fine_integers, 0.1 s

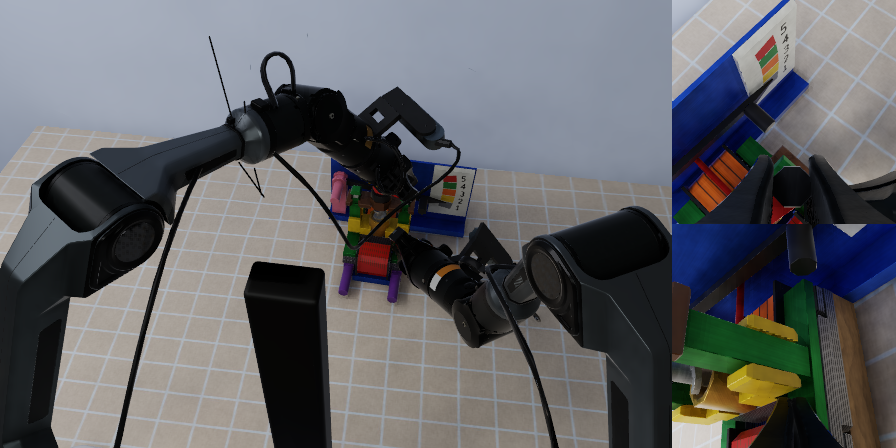R 416 -60 57, 77 47 -43, -5 -62 -78, 0. L 439 -50 174, 42 -49 -76, -77 -63 -2, 14. Camera -191 -49 766, 67 10 -74, 15 -99 0
41565,-5957,5652,-20893,5255,-9502,0,43914,-4976,17353,24452,-11702,9182,1439

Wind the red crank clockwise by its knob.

40324,-6698,3043,-21778,5542,-8886,0,42397,-2340,16295,24774,-11514,8696,0
